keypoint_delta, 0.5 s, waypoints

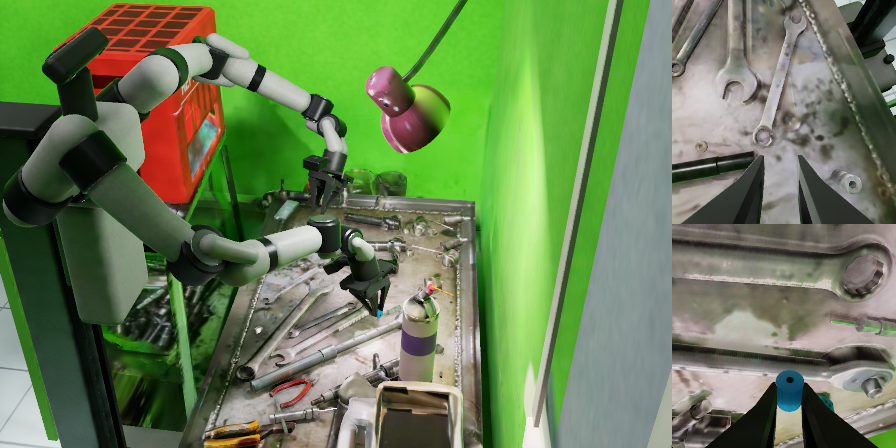R 83 1018 1269, 24 97 -7, 67 -12 73, 15. L -39 935 1537, -29 80 -53, -87 0 49, 21. Camera 1077, 0 54 84, 100 0 0

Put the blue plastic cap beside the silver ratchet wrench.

R511538516503500506498500498 L500500500496500502504500498
